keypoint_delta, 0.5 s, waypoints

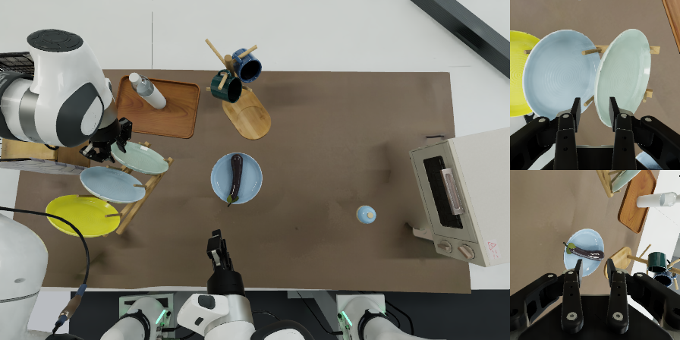R -90 609 -103, -22 76 62, -22 -65 72, 36. L -385 646 120, -23 91 -35, 50 42 76, 37. Camera 866, 0 99 12, 100 0 0

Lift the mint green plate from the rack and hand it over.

R485503515498496510494484511 L503501504503502502498498495
